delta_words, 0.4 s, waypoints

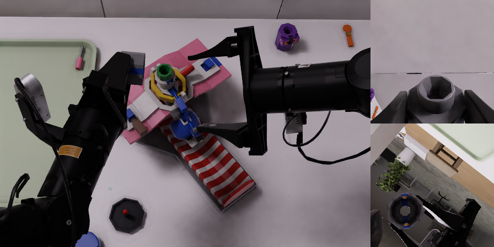R 15 573 316, -88 44 19, 13 60 -79, 90. L -95 558 344, 29 9 95, 10 -99 6, 42. Camera 864, -1 90 43, 100 1 0

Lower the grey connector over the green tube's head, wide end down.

R right 60 down 47 near 14 tipaway 39 ccw 4 tipright 17 open 8 L right 24 down 30 away 34 tipaway 6 cw 1 tipleft 39 close 10
